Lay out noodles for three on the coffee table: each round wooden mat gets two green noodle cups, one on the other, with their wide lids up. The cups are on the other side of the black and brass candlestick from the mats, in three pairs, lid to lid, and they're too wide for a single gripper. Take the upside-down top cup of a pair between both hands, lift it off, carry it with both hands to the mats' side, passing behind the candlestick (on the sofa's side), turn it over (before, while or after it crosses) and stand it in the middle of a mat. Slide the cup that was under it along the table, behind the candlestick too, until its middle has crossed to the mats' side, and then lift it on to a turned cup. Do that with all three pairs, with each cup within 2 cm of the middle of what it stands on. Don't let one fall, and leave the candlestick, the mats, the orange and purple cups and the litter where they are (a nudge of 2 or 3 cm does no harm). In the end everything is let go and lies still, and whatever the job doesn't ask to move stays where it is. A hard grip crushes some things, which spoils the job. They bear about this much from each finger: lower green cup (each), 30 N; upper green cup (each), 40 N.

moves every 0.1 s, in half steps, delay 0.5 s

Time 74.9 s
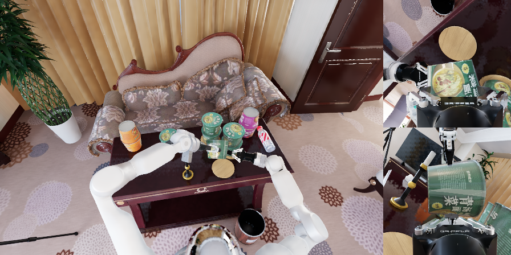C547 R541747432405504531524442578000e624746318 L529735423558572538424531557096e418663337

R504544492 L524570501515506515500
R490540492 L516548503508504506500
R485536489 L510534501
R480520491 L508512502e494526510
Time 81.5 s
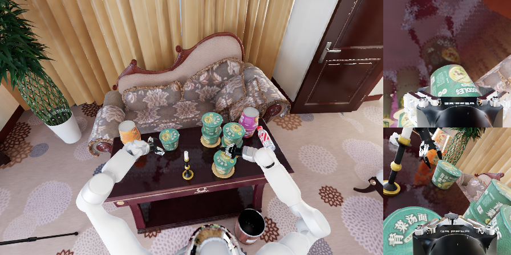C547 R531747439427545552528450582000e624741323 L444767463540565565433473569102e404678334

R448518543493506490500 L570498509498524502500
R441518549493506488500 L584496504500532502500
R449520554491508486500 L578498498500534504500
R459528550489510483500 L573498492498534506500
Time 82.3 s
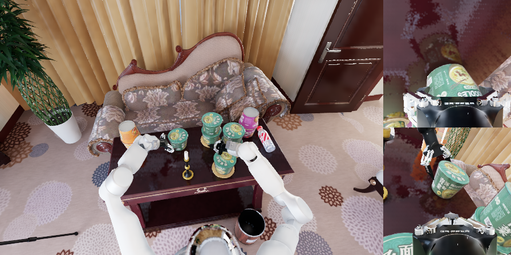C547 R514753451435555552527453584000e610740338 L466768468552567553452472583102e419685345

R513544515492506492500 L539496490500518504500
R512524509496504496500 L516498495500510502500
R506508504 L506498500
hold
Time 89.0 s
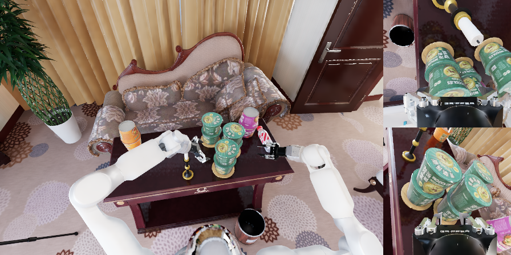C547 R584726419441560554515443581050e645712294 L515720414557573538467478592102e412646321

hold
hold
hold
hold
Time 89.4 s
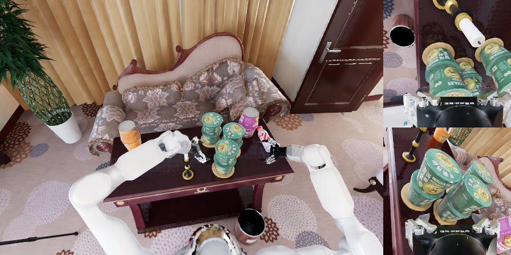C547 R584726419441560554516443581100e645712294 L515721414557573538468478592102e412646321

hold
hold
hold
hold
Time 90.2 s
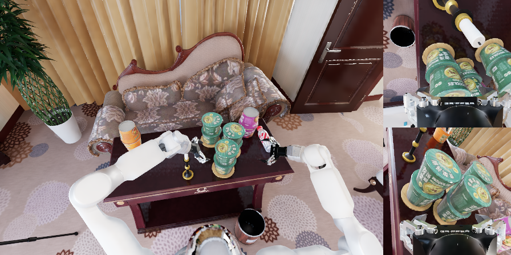C547 R584725419441560554515443581103e645712294 L515721414557573538468478592102e412646321

hold
hold
hold
hold
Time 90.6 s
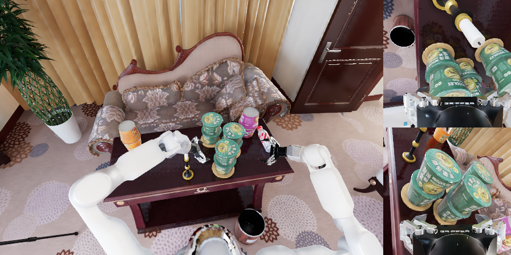C547 R584726419441560554515443581103e645713294 L515721414557573538468478592102e412646321

hold
hold
hold
hold
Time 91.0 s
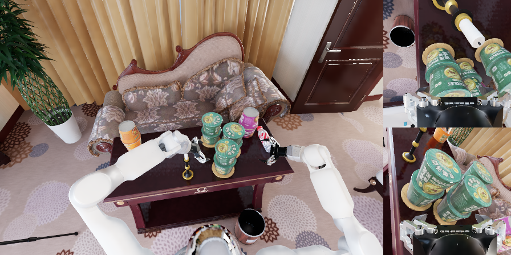C547 R584726419441560554515443581103e645713294 L515721414557573538468478592102e412646321

done
